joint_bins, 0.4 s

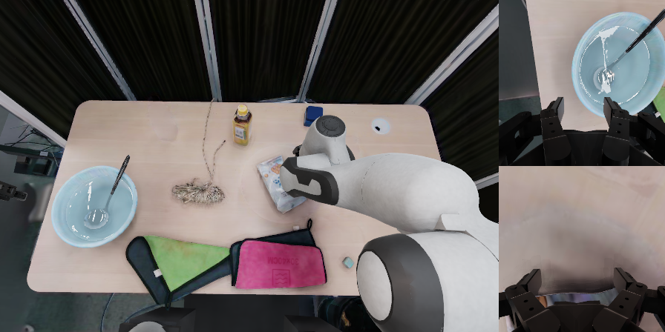R joints -5 28 9 -126 -10 153 30, 552 -195 36, 1 0 -100, -88 -47 0, 85. L joints 31 6 17 -120 -13 115 10, 367 605 230, -1 -25 -97, -1 -97 25, 48. Camera 215 -20 912, 37 2 -93, 6 -100 1

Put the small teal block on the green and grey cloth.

102 106 141 101 148 125 86 254 128 128 128 128 128 128 128 147
